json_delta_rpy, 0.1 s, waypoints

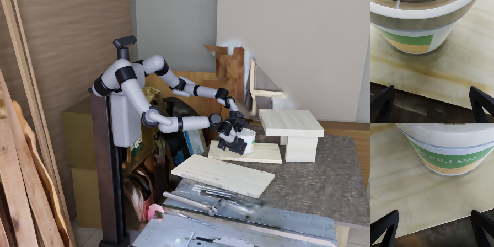R 551 29 44, -4 60 -80, 99 -10 -12, 84. L 518 219 51, 19 -57 -80, -89 -44 11, 85. Camera 901 -1661 815, -31 88 -34, 94 34 0

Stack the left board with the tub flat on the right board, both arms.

{"right": {"position": {"x": -8.6, "y": -10.1, "z": -2.8}, "rotation": {"roll": -2.8, "pitch": 1.6, "yaw": -0.8}, "grip": 0.95}, "left": {"position": {"x": -15.7, "y": 2.4, "z": -4.9}, "rotation": {"roll": 1.9, "pitch": 2.4, "yaw": 1.7}, "grip": 0.95}}
